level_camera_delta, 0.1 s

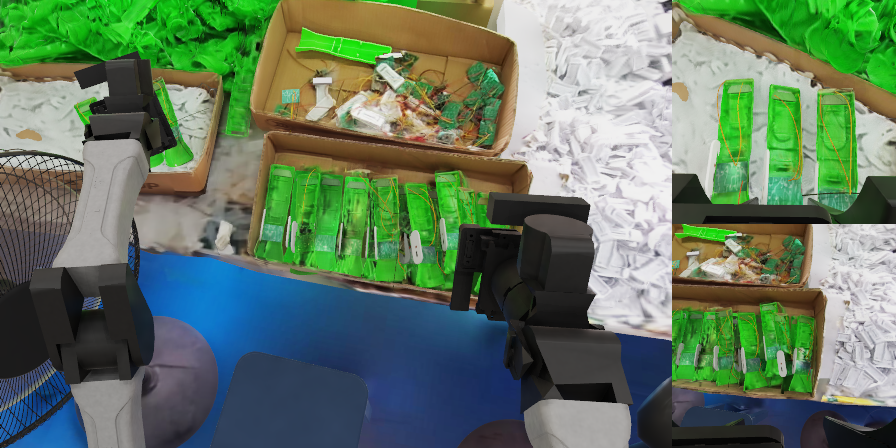R 206 661 276, 6 67 74, 100 -1 -6, 74. L -300 800 570, -33 70 63, 89 1 46, 45. Camera 891, 2 88 47, 100 -2 0

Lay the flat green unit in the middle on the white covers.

R500500500500500500500 L501493500501500500497
